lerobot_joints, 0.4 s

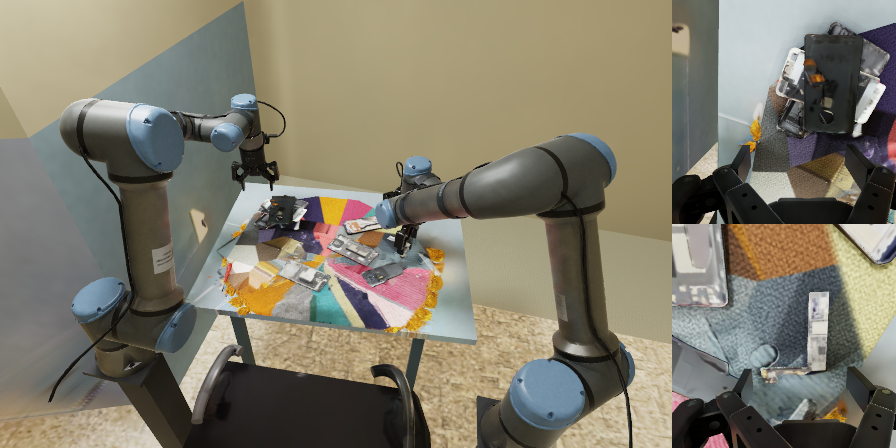R joints -49 -121 -101 -48 90 -29, 548 -179 18, 0 0 -100, 94 -35 0, 87. L joints -91 -108 -99 -63 90 -15, 577 331 138, 0 0 -100, 23 -97 0, 87. Camera -461 -185 971, 73 18 -66, 23 -97 0
{"right_j1.pos": -49.4, "right_j2.pos": -120.7, "right_j3.pos": -101.0, "right_j4.pos": -48.4, "right_j5.pos": 90.1, "right_j6.pos": -29.4, "right_grip.pos": 99, "left_j1.pos": -91.2, "left_j2.pos": -108.2, "left_j3.pos": -99.0, "left_j4.pos": -62.9, "left_j5.pos": 90.3, "left_j6.pos": -15.0, "left_grip.pos": 99}

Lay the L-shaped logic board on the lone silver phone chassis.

{"right_j1.pos": -49.4, "right_j2.pos": -121.7, "right_j3.pos": -101.5, "right_j4.pos": -47.0, "right_j5.pos": 90.1, "right_j6.pos": -29.5, "right_grip.pos": 100, "left_j1.pos": -91.2, "left_j2.pos": -108.2, "left_j3.pos": -99.0, "left_j4.pos": -62.9, "left_j5.pos": 90.3, "left_j6.pos": -15.0, "left_grip.pos": 100}
